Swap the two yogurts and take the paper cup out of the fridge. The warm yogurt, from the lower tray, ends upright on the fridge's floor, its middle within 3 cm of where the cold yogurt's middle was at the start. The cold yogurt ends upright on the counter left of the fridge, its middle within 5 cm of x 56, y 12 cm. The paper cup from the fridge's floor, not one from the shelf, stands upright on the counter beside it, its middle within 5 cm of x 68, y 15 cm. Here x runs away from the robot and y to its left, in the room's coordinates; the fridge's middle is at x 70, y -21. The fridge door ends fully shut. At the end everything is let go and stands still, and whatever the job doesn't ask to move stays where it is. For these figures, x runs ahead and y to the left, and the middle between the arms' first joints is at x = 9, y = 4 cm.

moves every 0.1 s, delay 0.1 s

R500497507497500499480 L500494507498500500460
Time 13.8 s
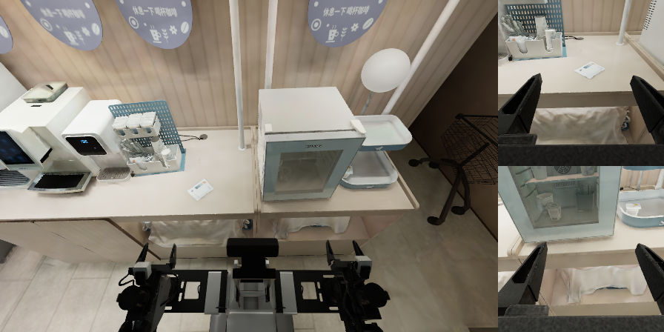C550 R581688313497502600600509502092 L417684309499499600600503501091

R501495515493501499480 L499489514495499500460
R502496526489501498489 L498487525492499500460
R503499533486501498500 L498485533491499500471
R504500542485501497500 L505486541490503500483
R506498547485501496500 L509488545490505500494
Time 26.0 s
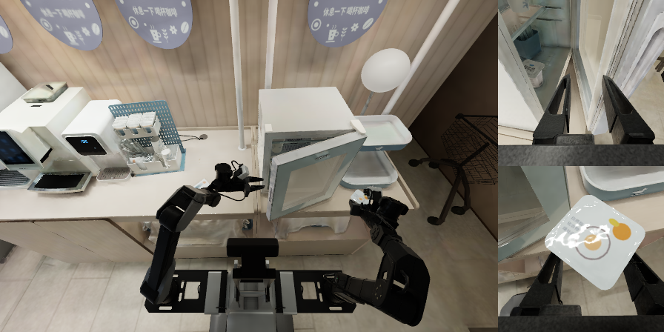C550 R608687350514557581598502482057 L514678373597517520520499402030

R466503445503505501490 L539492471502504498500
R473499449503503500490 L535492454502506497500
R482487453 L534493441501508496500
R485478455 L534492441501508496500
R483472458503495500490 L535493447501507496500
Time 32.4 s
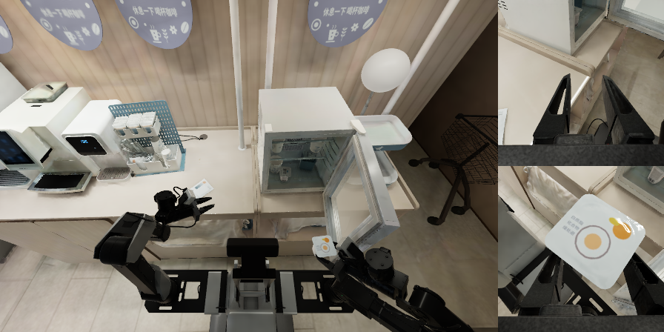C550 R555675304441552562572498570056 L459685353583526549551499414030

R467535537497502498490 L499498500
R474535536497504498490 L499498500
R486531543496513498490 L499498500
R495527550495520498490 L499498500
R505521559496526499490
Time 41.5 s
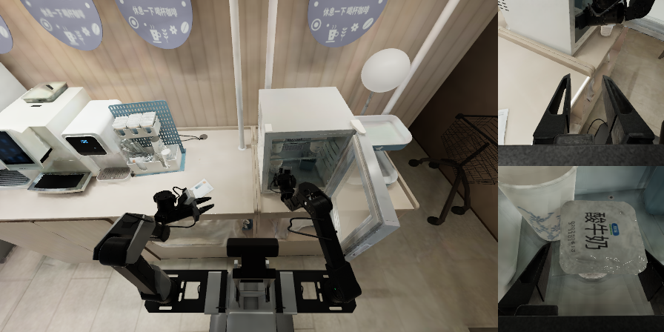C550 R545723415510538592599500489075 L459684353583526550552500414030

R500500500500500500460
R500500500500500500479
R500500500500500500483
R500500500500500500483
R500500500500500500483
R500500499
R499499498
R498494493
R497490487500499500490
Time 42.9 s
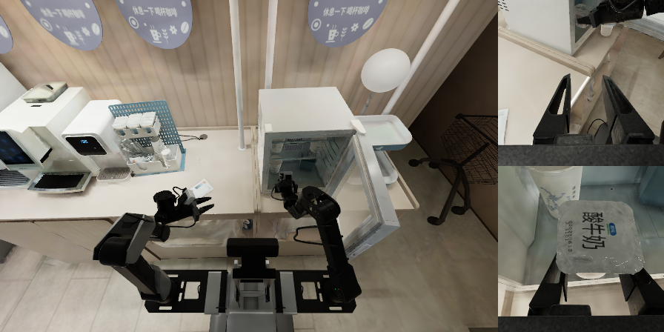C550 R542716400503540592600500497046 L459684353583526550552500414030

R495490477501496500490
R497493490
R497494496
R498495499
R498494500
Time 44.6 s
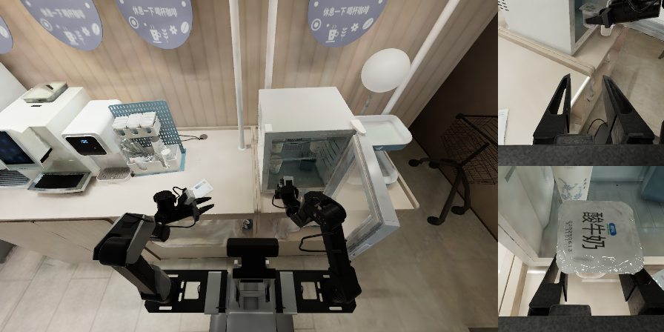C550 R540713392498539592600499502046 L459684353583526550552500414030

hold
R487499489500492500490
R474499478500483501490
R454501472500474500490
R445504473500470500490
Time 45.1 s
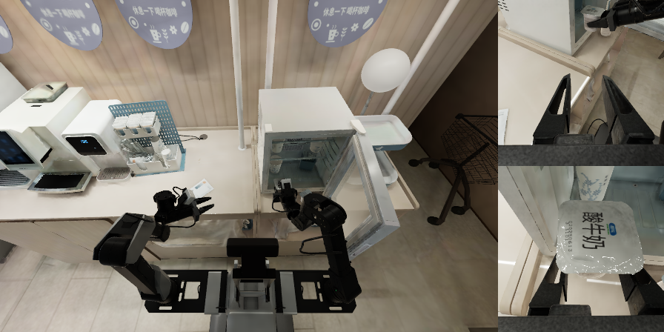C550 R533713387483539591598500518046 L459684353583526550552500414030

R435509486500471500490
R432514498500474500490
R429517513500479500490
R429519520500484500490
R435521524500489500490
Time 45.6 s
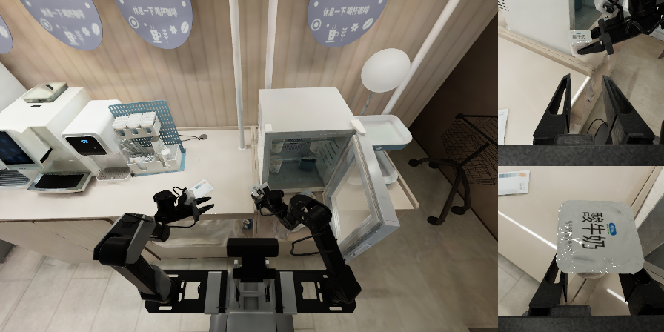C550 R502719384447540575581500558046 L459684353583526550552500414030

R439522524501491501490
R453527521501494501490
R465531518500496500490
R479529512
R487523508
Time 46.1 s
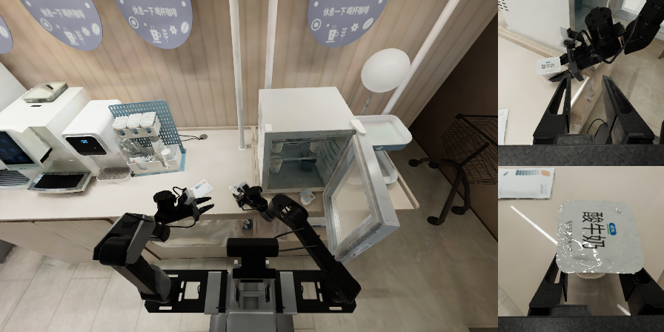C550 R479731393439540568574500567046 L459684353583526550552500414030

R493513504
R496506502
R499503501
R499502500
R500502500
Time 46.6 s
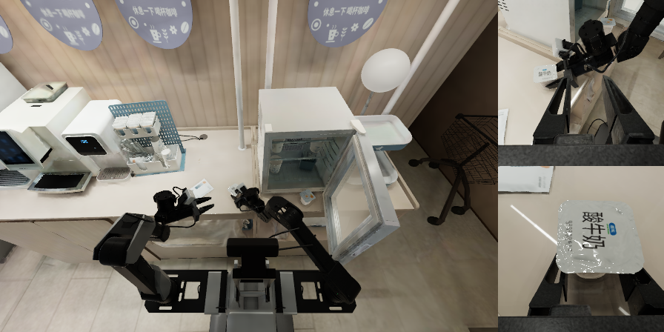C550 R477736395438539568574500567046 L459684353583526550552500414030

R500502500
R500502500
R500502500
R500502500
R500502500
hold
R500501500500500500535
R500501500500500500535
R500501500500500500526
R500501499500500500507
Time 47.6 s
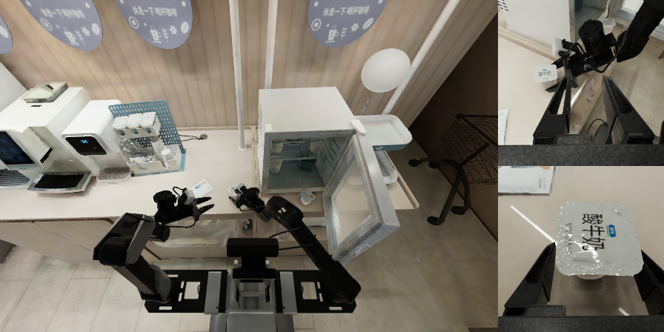C550 R476736395438539568574500567076 L459684353583526550552500414030

hold
hold
R500502499
R503500496
R505498494
R512494487
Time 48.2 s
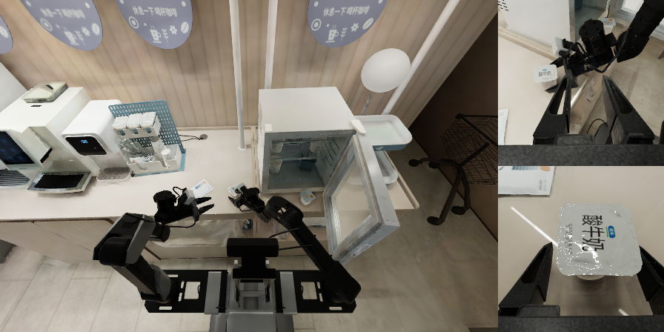C550 R477735395438538568574500567080 L459684353583526550552500414030

R518487482
R530480477500504500500
R539478475500506500500
R550476475500509500500
R558476476500512500500
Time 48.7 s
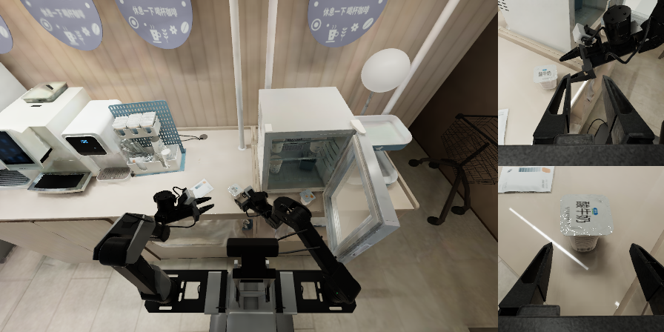C550 R488727385441537572577499564080 L459684353583526550552500414030

R565478483500514500500
R567480487500514501500
R570485497500514501500
R571488504500514500500
R567492514501513500500
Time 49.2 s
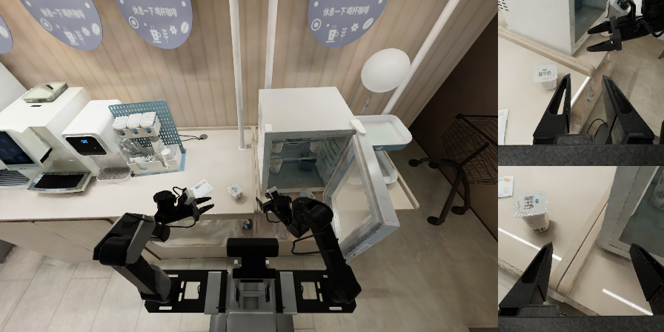C550 R518716380457534584589500545080 L459684353583526550552500414030

R562494519502511501500
R547498532504506502500
R535503543505502503500
R519507549507499503500
R511508549508498503500
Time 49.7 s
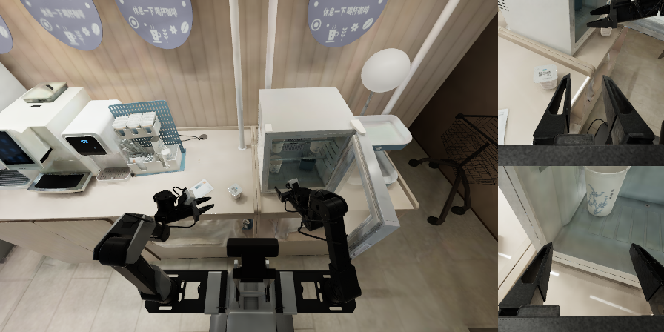C550 R540714395465527590593501537080 L459684353583526550552500414030

R504507537507497502500
R503505525505498501500
R503502512
R502500505
hold
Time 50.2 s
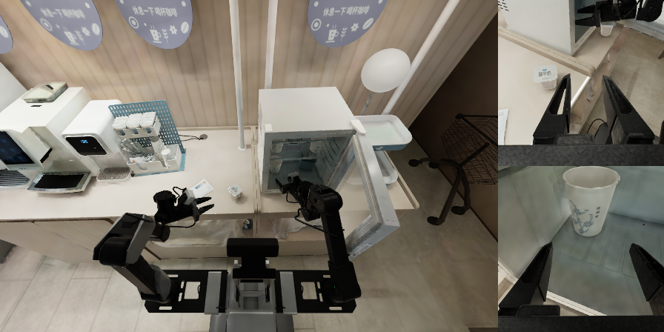C550 R542716408461519590592500540080 L459684353583526550552500414030

hold
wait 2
R497503511502500501494
R493506521503501502494
R489510531505501502500
R487511535506501503500
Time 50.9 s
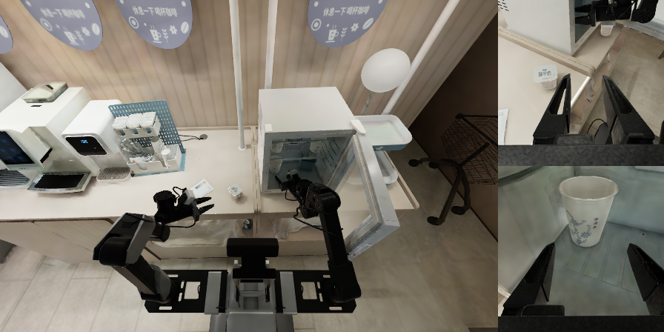C550 R541716413461514591592499539075 L459684353583526550552500414030

R485509535507501503500
R484507532506500503500
R486504525504500502500
R490502520503500502500
R493501512
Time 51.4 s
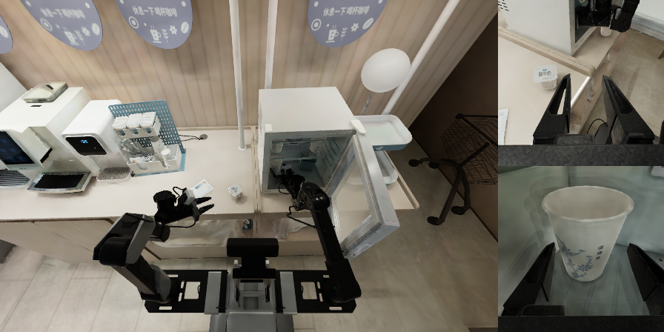C550 R535719428462504592592499538074 L459684353583526550552500414030

R495500507
R496502503
R497502501
R498503500
R499503499
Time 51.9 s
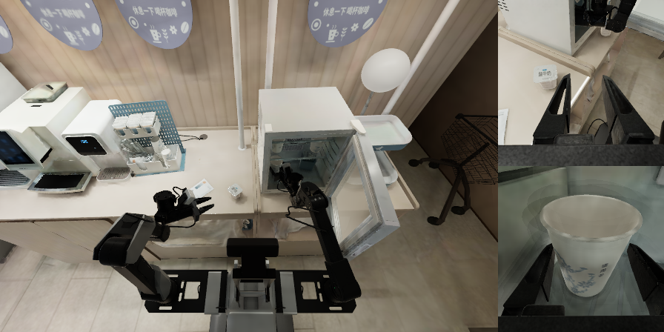C550 R534718431462502592592499538074 L459684353583526550552500414030

R499503499
R499503499
R499503499
R498503499
R499502499
R499502499
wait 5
R499501500500500500474 L500500500501500500540
R500501500500500500474 L500500500500500500540
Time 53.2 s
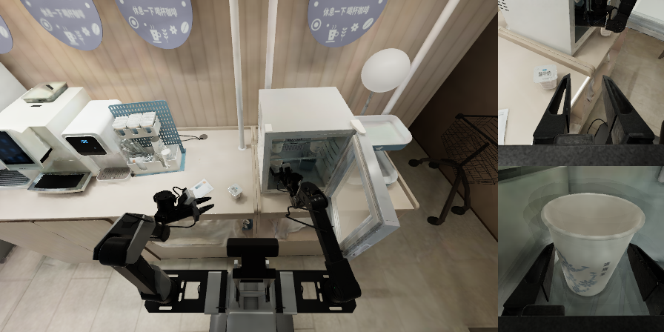C550 R534719431462502592592499538069 L459684353583526550552500414036

R500500500500500500485 L500501500500500500540
R500500500500500500487 L500501500500500500529
R500500500500500500487 L500501500500500500517
R500500500500500500487 L500500500500500500506
hold
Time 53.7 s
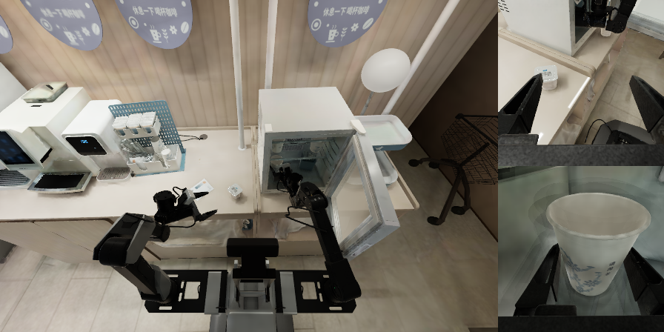C550 R534719431462502592592499538061 L459684353583526550552500414090

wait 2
R500499500
hold
R501495494499500499490
R503491488498500499490
R506489474495500498490
R508485464494500497490
R510483452493500497490
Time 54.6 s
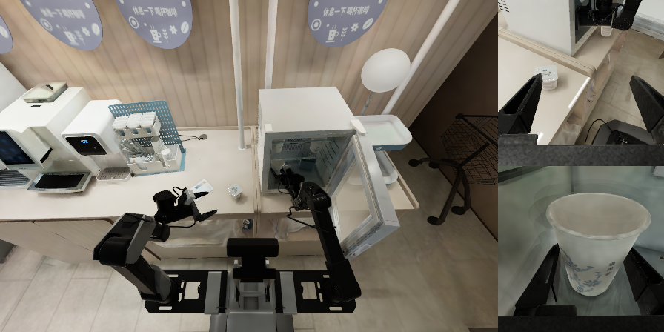C550 R535718424462509592593500538061 L459684353583526550552500414090

R512484445492500496490
R509487439491499496490
R504486437491498496490
R492482439494497497490 L505499505500501500500
R484480442496496498490 L510497509500502500500
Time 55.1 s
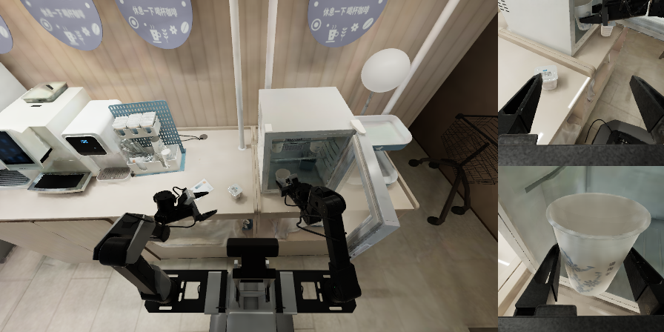C550 R539711397462524590592500539061 L459684353583526550552500414090

R469475451500494500490 L517495515500504500500
R461471460504493501490 L522495518500505500500
R448468473507490503490 L525494521500505500500
R442468481509488505490 L526494521499505500500
R435472491510487506490 L524494518500505500500
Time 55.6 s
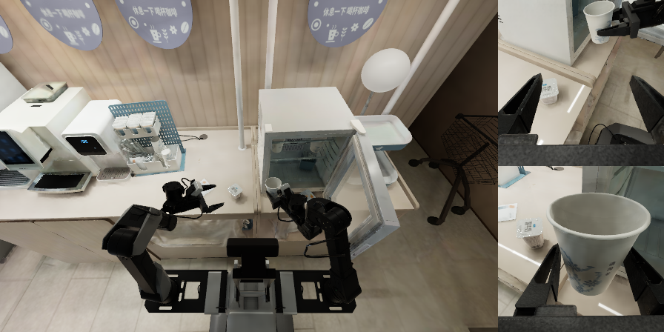C550 R522700378452521585587499549061 L467681361586525545546501411090

R432477495509486507490 L521495516500505500500
R436487499508486506490 L514498511499503500500
R442493500507486505490 L510499508
R459497502505490503490 L505500503
R473496502503494503490 L503501501
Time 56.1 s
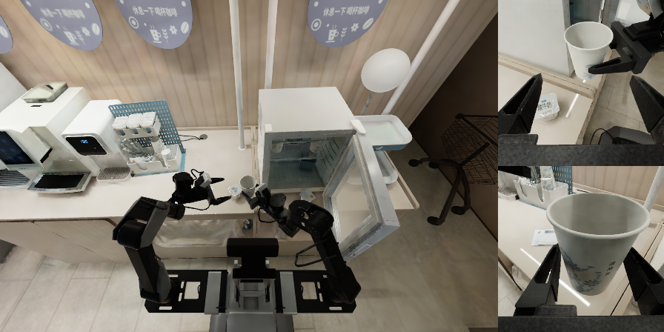C550 R493693375433506574574500567061 L474679366588525540541501409090

R487496501502497502490
R494496500
R499497500
R499497501
R499497501
R499497501
R500497501
R500497500
R500498500
hold
R500498501
R500498501
R500498501
R500498501
R500498501
hold
